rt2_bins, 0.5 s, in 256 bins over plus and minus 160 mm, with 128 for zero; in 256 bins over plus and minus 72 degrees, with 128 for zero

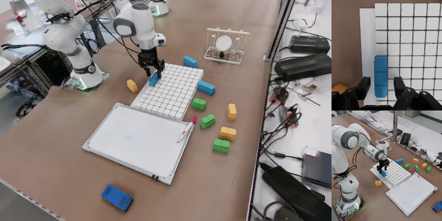R 421 85 73, 1 0 -100, 100 1 1, 47. Camera 879 -602 722, -34 56 -76, 91 41 -11

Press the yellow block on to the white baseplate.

0 106 114 130 128 128 71 66
